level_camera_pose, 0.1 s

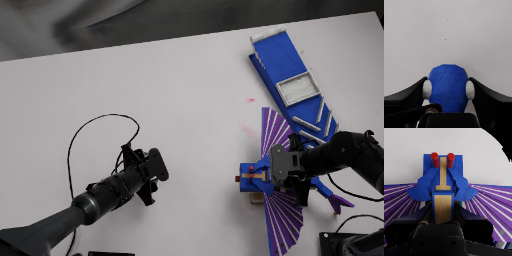R 135 731 197, -43 90 2, 5 0 100, 31. L -198 786 246, 15 85 50, 34 44 -84, 66. Camera 843, -9 91 41, 99 10 0
R534683299457590502505500600031 L450696312515585550534544416066

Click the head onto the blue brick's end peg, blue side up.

R534683299457590502505500600000 L461695313536578551532541415025
